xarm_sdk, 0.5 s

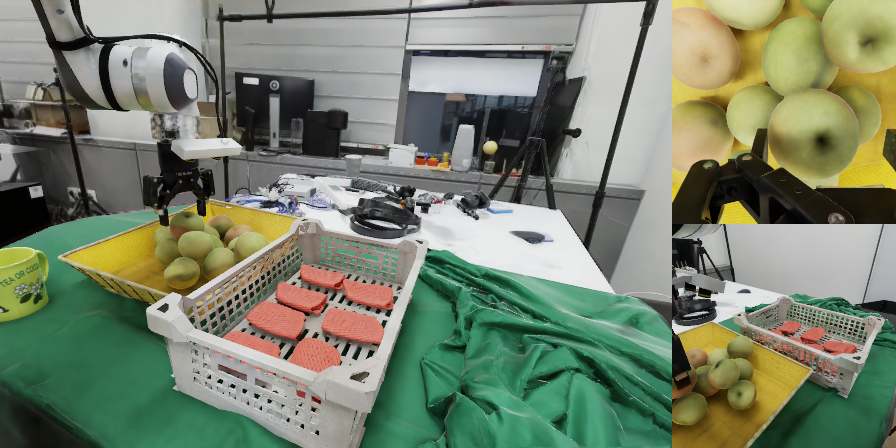R 564 261 109, -2 -1 -100, -100 9 2, 85. Camera 93 -297 357, 86 38 -34, 42 -91 5
arm.set_servo_cartesian([564.1, 261.5, 109.4, 178.8, -0.4, -95.1])
arm.set_gripper_position(826)

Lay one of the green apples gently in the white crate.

arm.set_servo_cartesian([570.0, 263.8, 87.1, 180.0, 0.0, -95.4])
arm.set_gripper_position(829)
